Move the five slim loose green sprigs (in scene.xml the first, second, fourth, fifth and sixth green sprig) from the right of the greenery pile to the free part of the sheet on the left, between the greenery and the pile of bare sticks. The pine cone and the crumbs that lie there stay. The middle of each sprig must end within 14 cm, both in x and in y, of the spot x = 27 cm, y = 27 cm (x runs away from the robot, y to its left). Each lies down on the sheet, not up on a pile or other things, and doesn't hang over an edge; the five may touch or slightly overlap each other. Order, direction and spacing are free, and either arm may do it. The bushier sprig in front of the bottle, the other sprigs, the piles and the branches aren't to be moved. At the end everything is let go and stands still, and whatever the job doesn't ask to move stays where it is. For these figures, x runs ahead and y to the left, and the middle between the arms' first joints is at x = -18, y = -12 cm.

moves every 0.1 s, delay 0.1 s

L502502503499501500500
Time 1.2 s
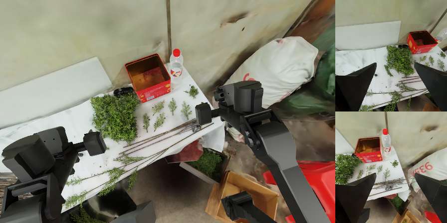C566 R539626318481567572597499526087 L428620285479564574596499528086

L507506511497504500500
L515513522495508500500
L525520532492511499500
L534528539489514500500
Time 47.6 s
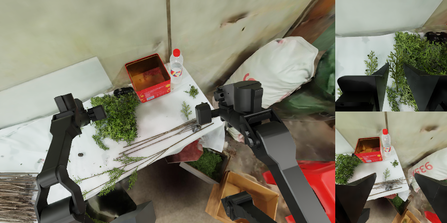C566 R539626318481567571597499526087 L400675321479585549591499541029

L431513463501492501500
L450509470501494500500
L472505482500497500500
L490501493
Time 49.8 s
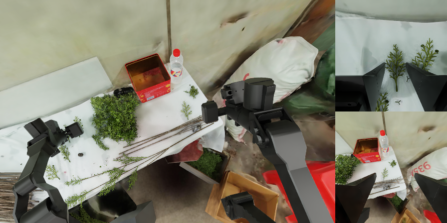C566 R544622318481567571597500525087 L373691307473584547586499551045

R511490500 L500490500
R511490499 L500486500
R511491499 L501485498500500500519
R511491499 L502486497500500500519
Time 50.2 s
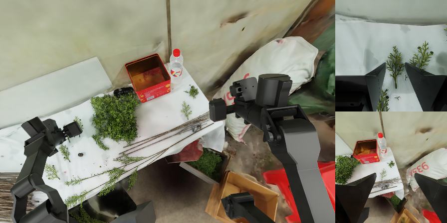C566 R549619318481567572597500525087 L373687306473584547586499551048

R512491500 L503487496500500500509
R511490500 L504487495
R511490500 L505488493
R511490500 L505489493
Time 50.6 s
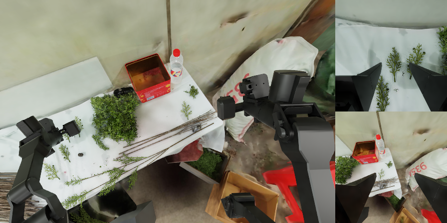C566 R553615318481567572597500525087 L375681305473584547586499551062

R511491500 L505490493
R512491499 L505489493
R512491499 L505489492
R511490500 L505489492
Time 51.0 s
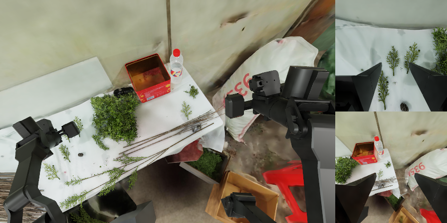C566 R558612318481567571597501525087 L377677302473584547586499551062

R507494500 L503494496
R502498500 L501498498
hold
hold
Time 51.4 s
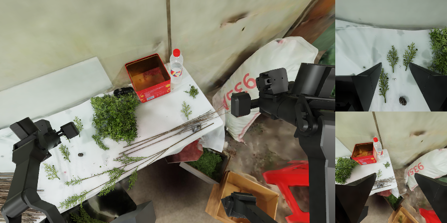C566 R560610318481567571597501525087 L378675301473584547586499551062

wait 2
L503501503
L513500512
L525499524500502500500
L540498536499504500500
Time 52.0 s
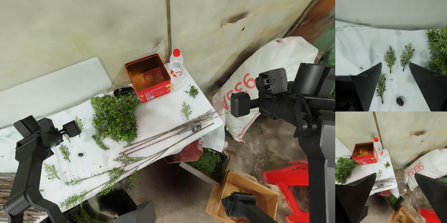C566 R560610318480567571597501526087 L381674304473584548587499550062

L554498544499505499500
L568497548499506499500
L581496549500507500500
L593496546500508501500
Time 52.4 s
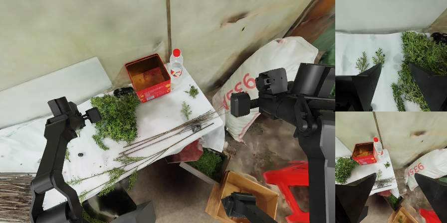C566 R560610318480567571597501526087 L404674322478585548590499543062

L604496541501508501500
L611495533501508500500
L617494523502508500500
L619493512503508501500
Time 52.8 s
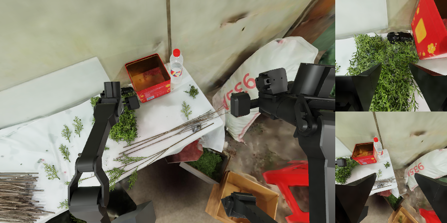C566 R560610318480567571597501526087 L446672338482584551595500532062

L616495501503508501500
L609495492504508500500
L598495485504507499500
L585496481503506499500
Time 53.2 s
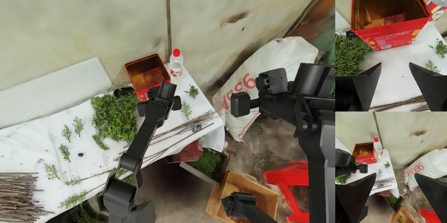C566 R560610318480567571597501526087 L492670338488581557598501521062

L568496481503504500500
L549497484502503500500
L528498489
L510499496
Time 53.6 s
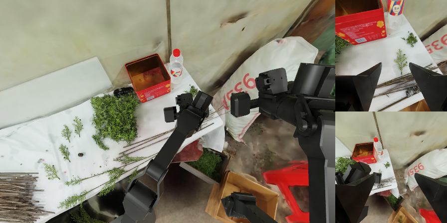C566 R560610318480567571597501526087 L517669331491580560599500515062

hold
hold
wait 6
L502504503501501499500
L502509506
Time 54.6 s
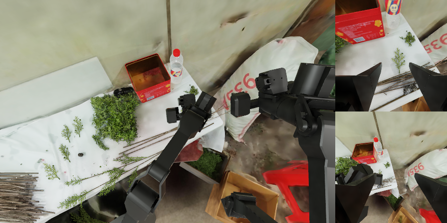C566 R560610318480567571597501526087 L518669331491579560599500515062

L502512507500502500500
L503512507
L504512506500502501500
L503512506
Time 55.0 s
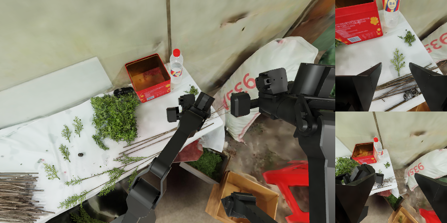C566 R560610318480567572597501526087 L519674333493579561599499513062

L503511507500502500500
L503511507
L503511507
L503511507500502500500
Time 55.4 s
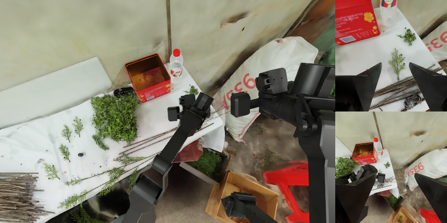C566 R560610318480567572597501526087 L520678336494579561599500511062

L503512507
L503512506
L502511506500501500500
L502513505
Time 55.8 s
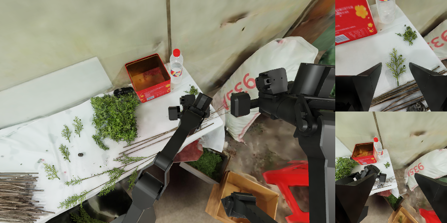C566 R560610318480567572597501526087 L521683338495579561600500509062

L502514503500502500500
L502514502
L501513500
L500511500
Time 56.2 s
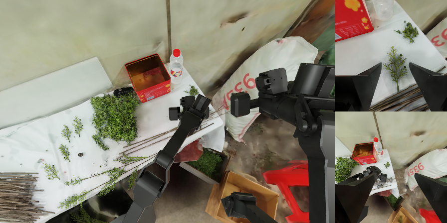C566 R560610318480567572597501526087 L522688340496579561600499507062

L500508500
L500505500
L500504500500501500495
L500503500500501500495
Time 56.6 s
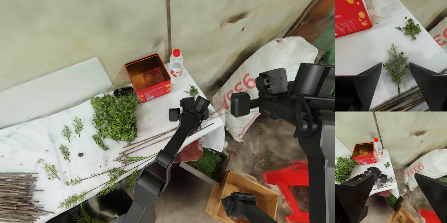C566 R560610318480567572597501526087 L522691340496579561600499507061

L499502500499500500492
L499501499499500500492
L500500500500500500492
L500500500500500500492
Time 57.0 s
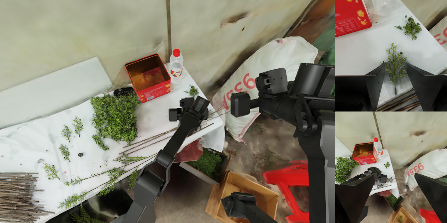C566 R560610318480567572597501526087 L522691340496579561600499507045

L500500500500500500492
L500500499500500500492
L499497500500500500492
L499494500500500500495
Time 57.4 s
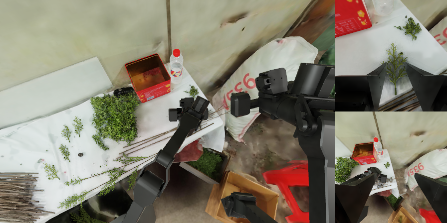C566 R560610318480567572597501526087 L522691340496579561600499507039

L500489499500500500492
L500486499500500500495
L499485498500500500495
L499486496500500500506
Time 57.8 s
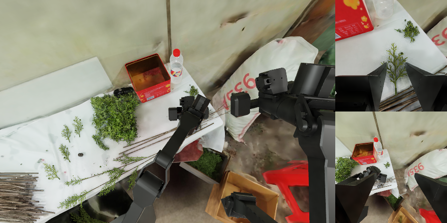C566 R560610318480567572597501526087 L522687339496579561600500507039

L498487494
L496489492
L496489491
L495490491
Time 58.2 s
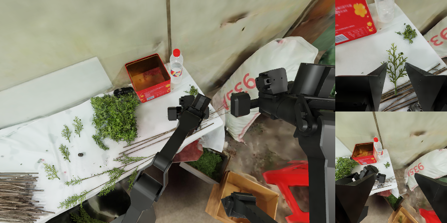C566 R560610318480567572597501526087 L520682337496580560600500507039

L496490491
L496490491
L496490491
L496490490
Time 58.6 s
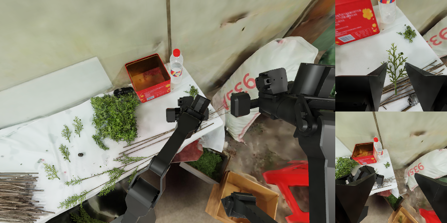C566 R560610318480567572597501526087 L519678333496580560600500507039

L495490490
L495490491
L496490491
L496490491
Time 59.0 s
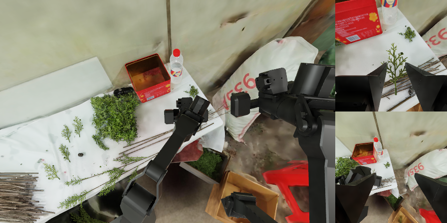C566 R560610318480567572597501526087 L517674330496580561600500507039

L495491490
L495490491
L495490491
L495490491
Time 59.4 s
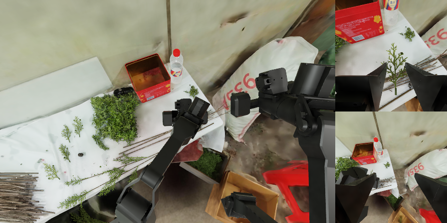C566 R560610318480567572597501526087 L515671326496579561600500507039

L496490490
L496490491
L495490491
L495490491
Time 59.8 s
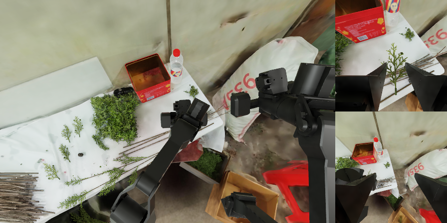C566 R560610318480567572597501526087 L514666323496579561600499506039

L495490490
L496489490
L496490491
L495490491
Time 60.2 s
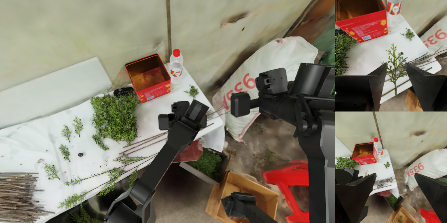C566 R560610318480567572597501526087 L512662319496579561600499507039

L497494494
L499497498
hold
hold
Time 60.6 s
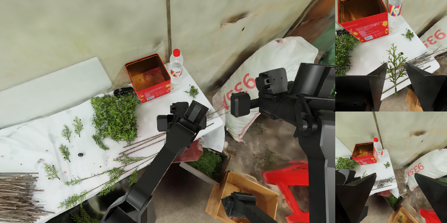C566 R560610318480567572597501526087 L511660317496579561600499507039

L497501501
L488502506499499501500
L473504514499498501500
L458506520498496500500
L444510523498495500500
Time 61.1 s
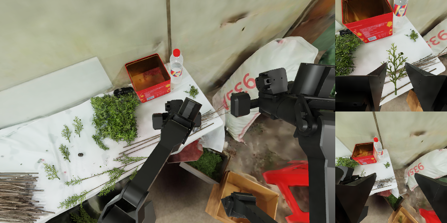C566 R560610318480567572597501526087 L504661321495580560600500509039

L432510525498495500500
L421512524498494500500
L411512520498493500500
L403513514498493500500
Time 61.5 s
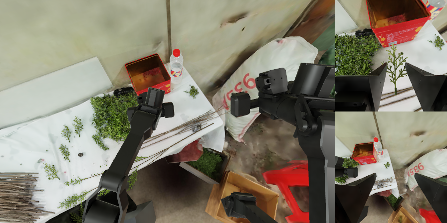C566 R560610318480567572597501526087 L475666330490582557598500517039

L398513506498493500500
L393513498499493499500
L393512489500493499500
L393511481501493500500
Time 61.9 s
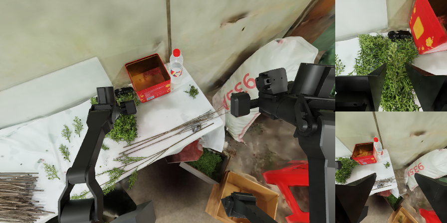C566 R560610318480567572597501526087 L433671331485583554596499528039

L398510473501493501500
L404509466501493501500
L412509460502493501500
L422508458502494501500
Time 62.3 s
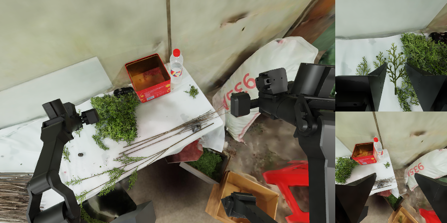C566 R560610318480567572597501526087 L393675318480582553593499537039

L434507458502495501500
L445504461502495501500
L457504466501496502500
L470503475501498501500
